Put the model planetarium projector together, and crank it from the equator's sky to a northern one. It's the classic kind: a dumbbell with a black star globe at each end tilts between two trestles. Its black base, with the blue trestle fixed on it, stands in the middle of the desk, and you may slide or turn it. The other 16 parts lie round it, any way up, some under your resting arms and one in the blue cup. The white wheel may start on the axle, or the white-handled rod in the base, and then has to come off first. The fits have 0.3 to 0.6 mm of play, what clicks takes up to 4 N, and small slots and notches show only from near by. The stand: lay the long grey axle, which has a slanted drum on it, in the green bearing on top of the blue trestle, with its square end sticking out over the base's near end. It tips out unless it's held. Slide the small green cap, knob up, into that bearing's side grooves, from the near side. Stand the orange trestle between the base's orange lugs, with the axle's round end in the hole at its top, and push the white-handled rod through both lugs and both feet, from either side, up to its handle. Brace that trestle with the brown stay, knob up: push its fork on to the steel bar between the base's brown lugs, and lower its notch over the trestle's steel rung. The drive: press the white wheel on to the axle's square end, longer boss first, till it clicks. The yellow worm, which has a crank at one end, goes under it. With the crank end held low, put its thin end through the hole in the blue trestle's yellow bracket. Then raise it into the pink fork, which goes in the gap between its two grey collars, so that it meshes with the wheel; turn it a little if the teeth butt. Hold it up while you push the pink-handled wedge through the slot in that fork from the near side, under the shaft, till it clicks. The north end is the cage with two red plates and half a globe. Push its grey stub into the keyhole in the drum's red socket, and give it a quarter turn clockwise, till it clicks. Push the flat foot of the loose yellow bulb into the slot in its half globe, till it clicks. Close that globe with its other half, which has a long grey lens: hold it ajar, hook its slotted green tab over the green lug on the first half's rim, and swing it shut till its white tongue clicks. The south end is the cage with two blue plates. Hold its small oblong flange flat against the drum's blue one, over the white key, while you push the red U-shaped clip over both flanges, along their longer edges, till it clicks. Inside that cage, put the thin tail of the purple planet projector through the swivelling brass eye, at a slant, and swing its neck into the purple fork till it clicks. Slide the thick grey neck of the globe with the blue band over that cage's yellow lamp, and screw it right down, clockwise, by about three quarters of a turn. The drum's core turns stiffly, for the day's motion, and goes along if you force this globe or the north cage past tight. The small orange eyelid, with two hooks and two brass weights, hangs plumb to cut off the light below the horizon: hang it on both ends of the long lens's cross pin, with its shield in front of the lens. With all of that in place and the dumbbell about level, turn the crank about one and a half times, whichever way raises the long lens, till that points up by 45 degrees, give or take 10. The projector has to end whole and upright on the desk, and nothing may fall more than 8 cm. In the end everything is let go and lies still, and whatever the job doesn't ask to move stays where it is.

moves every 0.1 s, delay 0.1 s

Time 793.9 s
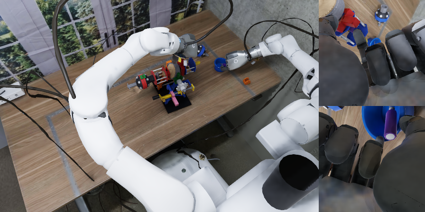C561 R595760463480576562598510518032e650679373 L521697420464581545580502559028e457624319

R498500501
hold
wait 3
R499501500500500500491
R499503499500500500491
